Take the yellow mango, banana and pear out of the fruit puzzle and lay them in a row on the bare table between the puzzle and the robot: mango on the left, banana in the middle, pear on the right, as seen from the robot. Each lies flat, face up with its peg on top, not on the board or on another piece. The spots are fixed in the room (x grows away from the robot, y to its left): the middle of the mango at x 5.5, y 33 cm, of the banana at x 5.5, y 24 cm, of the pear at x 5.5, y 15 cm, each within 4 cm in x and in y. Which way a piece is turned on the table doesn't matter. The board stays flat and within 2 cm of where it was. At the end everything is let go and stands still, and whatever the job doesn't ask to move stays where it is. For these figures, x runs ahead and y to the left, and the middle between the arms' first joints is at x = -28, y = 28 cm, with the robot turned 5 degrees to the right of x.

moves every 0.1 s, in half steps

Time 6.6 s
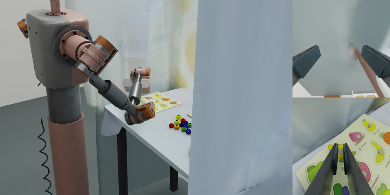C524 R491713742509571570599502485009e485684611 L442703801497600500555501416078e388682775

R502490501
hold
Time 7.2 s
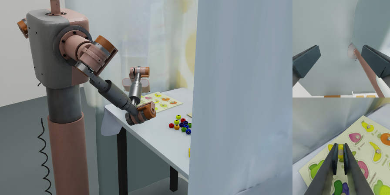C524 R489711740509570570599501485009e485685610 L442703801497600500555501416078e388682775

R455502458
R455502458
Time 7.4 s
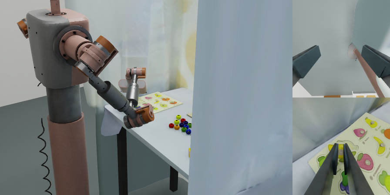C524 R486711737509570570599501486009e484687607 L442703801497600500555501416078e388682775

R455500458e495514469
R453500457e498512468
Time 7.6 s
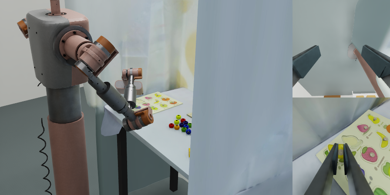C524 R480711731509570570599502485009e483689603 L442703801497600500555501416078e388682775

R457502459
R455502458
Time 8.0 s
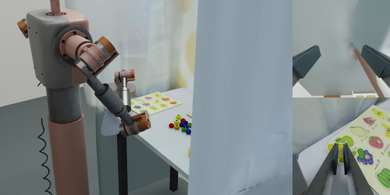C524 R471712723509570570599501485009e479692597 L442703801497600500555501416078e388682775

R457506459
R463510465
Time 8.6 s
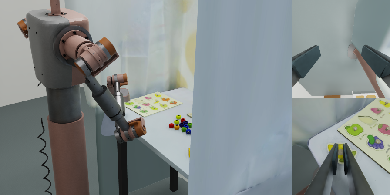C524 R463715715509571570599501486009e475695590 L442703801497600500555501416078e388682775

R489514491
R493510493
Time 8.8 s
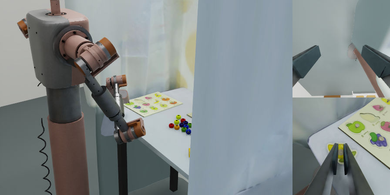C524 R463717714509571570599501486009e474695589 L442703801497600500555501416078e388682775

R498510496
R498512499e481506493
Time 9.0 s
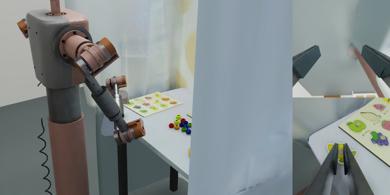C524 R462718714509571570599501486009e473695588 L442703801497600500555501416078e388682775

R500514500e479506492
R500514500
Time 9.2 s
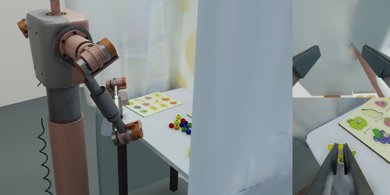C524 R462719714509571570599501486009e471696587 L442703801497600500555501416078e388682775

R500506500500500500519
R500502500500500500519
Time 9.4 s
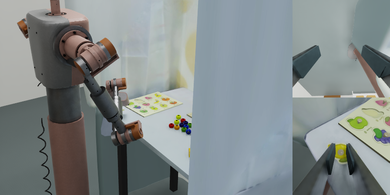C524 R462720714509571570599501486020e471696587 L442703801497600500555501416078e388682775

R500500500500500500507
hold
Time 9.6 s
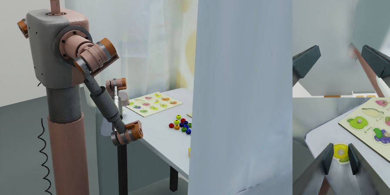C524 R462720714509571570599501486027e471696587 L442703801497600500555501416078e388682775

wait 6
R500482500
R500464500
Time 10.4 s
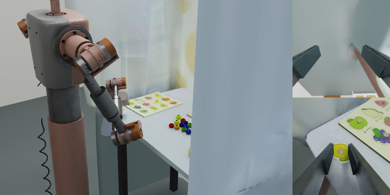C524 R462718714509571570599501485027e471696588 L442703801497600500555501416078e388682775

R520458510
R541460521
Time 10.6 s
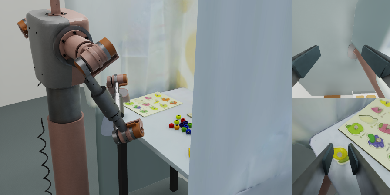C524 R464714715509571570599501486027e473695590 L442703801497600500555501416078e388682775

R559472527
R562486529
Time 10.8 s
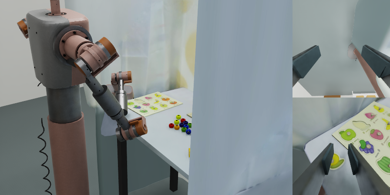C524 R469712717509571570599501486027e476694592 L442703801497600500555501416078e388682775

R566496531
R566498531
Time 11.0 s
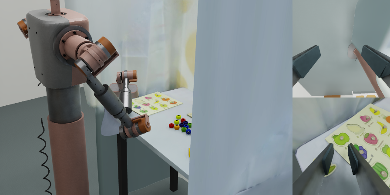C524 R476711721509571570599501486027e480692595 L442703801497600500555501416078e388682775

R565500528
R565498528
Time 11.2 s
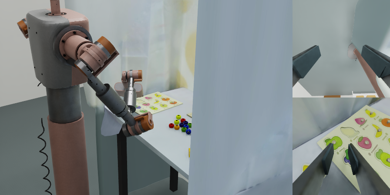C524 R483711724509571570599501486027e484690597 L442703801497600500555501416078e388682775

R567498529
R567498529
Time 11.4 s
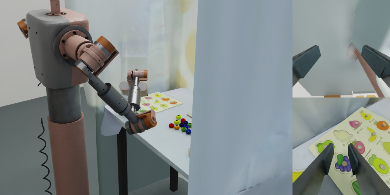C524 R489711727509571570599501486027e487688598 L442703801497600500555501416078e388682775

R564500530
R564500530
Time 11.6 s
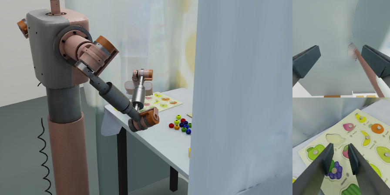C524 R494711729509571570599501486027e489687600 L442703801497600500555501416078e388682775

R562498529
R565498528
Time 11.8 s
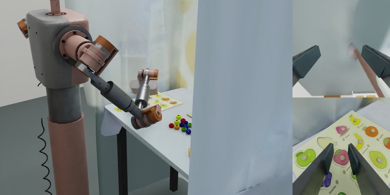C524 R503711733509571570599501486027e493684602 L442703801497600500555501416078e388682775

R560500528
R551502524
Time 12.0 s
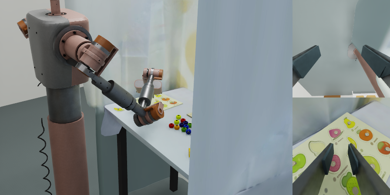C524 R508712735509571570599501486027e495682604 L442703801497600500555501416078e388682775

R540502520
R531504514
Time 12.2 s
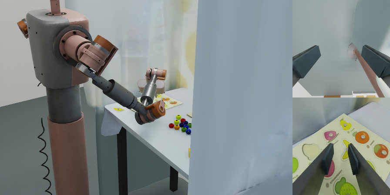C524 R511712737509571570599501486027e497681606 L442703801497600500555501416078e388682775

R526506511
R521506508e518488504
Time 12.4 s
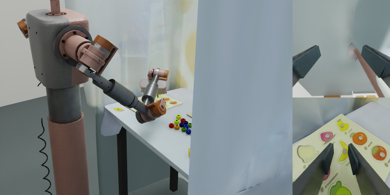C524 R514712738509571570599501486027e498679607 L442703801497600500555501416078e388682775

R516506508e517488503
R510504506
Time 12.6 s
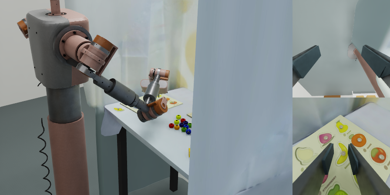C524 R516713739509571570599501486027e499678607 L442703801497600500555501416078e388682775

R508508502
R505510503
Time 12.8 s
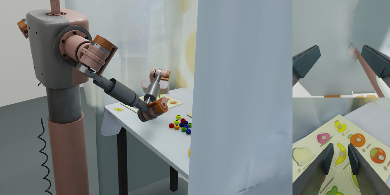C524 R517714739509571570599501486027e500678607 L442703801497600500555501416078e388682775

R503514502
R503512502
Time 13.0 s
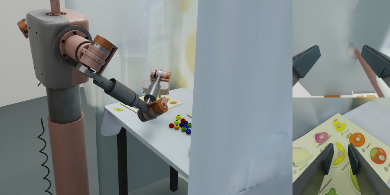C524 R517715739509571570599501486027e500678607 L442703801497600500555501416078e388682775

R502506501
hold
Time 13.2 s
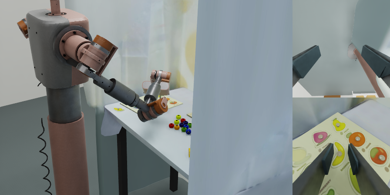C524 R518715740510571570599501485027e499678607 L442703801497600500555501416078e388682775

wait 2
R497516501
R493530503
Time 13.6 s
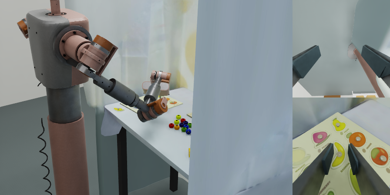C524 R518717740510571570599501485027e499679607 L442703801497600500555501416078e388682775

R494526501
R497510501500500500478
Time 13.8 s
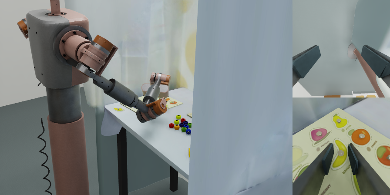C524 R517719740509571570599501486019e498679607 L442703801497600500555501416078e388682775

R500502500500500500478
R501500498500500500495
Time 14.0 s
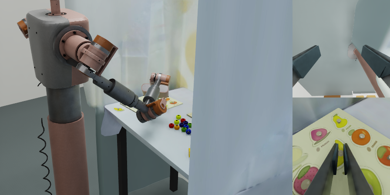C524 R517719740509571570599501486009e498679607 L442703801497600500555501416078e388682775

hold
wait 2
R500492500
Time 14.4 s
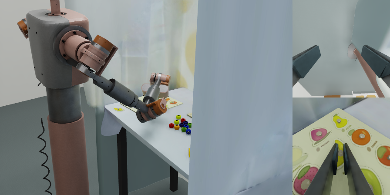C524 R517719740509571570599501486009e498679607 L442703801497600500555501416078e388682775

R500482500
R500468500
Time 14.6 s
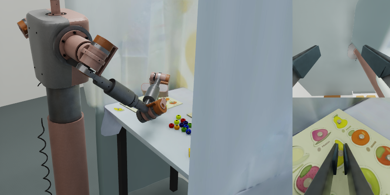C524 R516717740509571570599501486009e499679607 L442703801497600500555501416078e388682775

R500456500
R502470501
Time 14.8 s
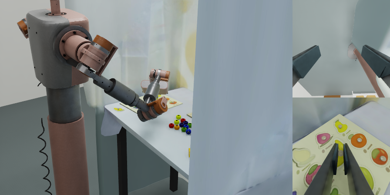C524 R516713740509571570599501486009e499678608 L442703801497600500555501416078e388682775

R502488501
hold
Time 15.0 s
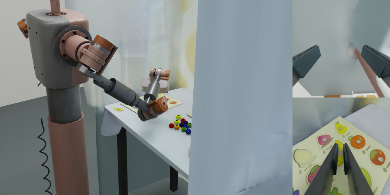C524 R516712740509570570599501486009e500678608 L442703801497600500555501416078e388682775

hold
R482500480
R461500460
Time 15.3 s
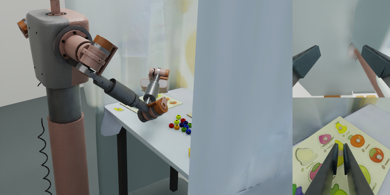C524 R514712738509570571599501486009e499679606 L442703801497600500555501416078e388682775

R453500450
R451502449
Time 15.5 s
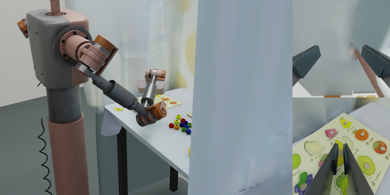C524 R509712733509570571599501486009e498682601 L442703801497600500555501416078e388682775

R453502450
R453502450
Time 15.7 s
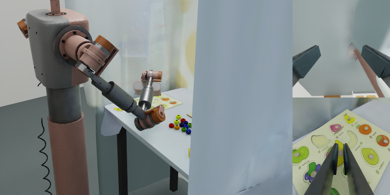C524 R504712728509570571599501486009e496684597 L442703801497600500555501416078e388682775

R453500450
R452500447
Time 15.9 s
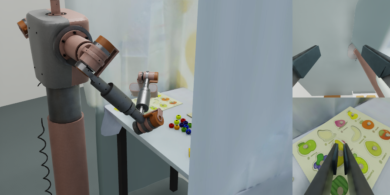C524 R501712724509570571599501486009e494686594 L442703801497600500555501416078e388682775

R453500450
R453502450
